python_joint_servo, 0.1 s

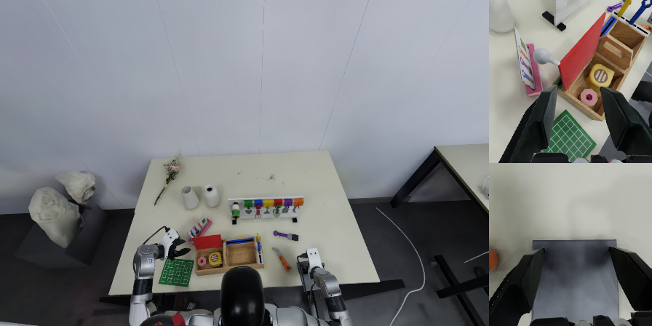R joints 6 -59 -22 -23 67 66 -5, 229 -287 15, 56 4 -83, 8 -100 0, 63. L joints -28 90 6 6 -48 44 -74, 279 239 179, 40 -65 -65, -78 -61 14, 42. Camera -54 -19 1076, 65 0 -76, -4 -100 -3
right.servo_j([0.112, -1.024, -0.389, -0.397, 1.168, 1.158, -0.092])
right.gripper.move(0.063)
left.servo_j([-0.486, 1.568, 0.111, 0.104, -0.841, 0.769, -1.296])
left.gripper.move(0.042)

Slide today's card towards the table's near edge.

right.servo_j([0.246, -0.973, -0.447, -0.470, 1.099, 1.038, -0.031])
right.gripper.move(0.064)
left.servo_j([-0.664, 1.534, 0.034, 0.235, -0.867, 0.909, -1.236])
